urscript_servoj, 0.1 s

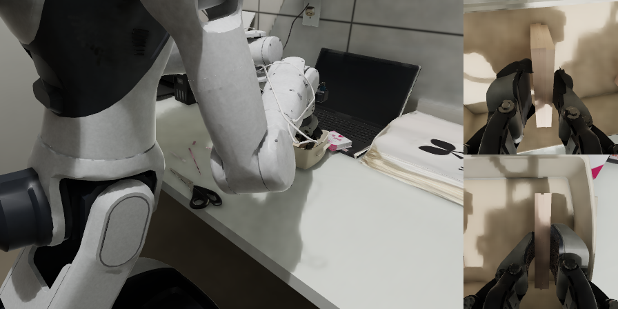R joints -73 -71 63 -101 -74 18 69, 455 -149 48, 52 10 -85, 20 -98 0, 14. L joints 48 -97 -48 -66 60 51 -79, 431 -38 40, 12 -15 -98, 18 -97 17, 16. Camera -298 -645 492, 60 64 -48, 73 -68 0
servoj([-1.2753, -1.2444, 1.1043, -1.7659, -1.2944, 0.3171, 1.2095]) # right
rq_move(225) # right
servoj([0.8402, -1.6944, -0.8352, -1.1533, 1.0550, 0.8838, -1.3854]) # left
rq_move(221) # left

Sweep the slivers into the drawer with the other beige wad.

servoj([-1.2753, -1.2444, 1.1034, -1.7662, -1.2944, 0.3175, 1.2095]) # right
rq_move(239) # right
rq_move(237) # left
